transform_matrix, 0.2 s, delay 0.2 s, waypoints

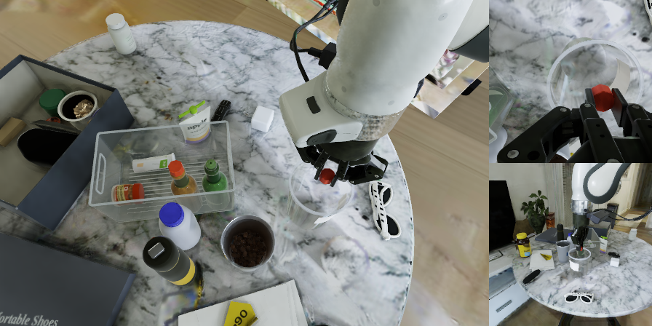R 500 270 168, -1 3 -100, -32 95 3, 24. Camera 743 343 630, -30 -34 -89, -75 66 0
matrix: -0.946 -0.323 -0.008 0.500 -0.323 0.946 0.033 0.270 -0.003 0.034 -0.999 0.168; gripper: 0.024

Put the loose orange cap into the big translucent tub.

matrix: -0.953 -0.304 -0.002 0.505 -0.304 0.953 0.003 0.269 0.001 0.003 -1.000 0.129; gripper: 0.000
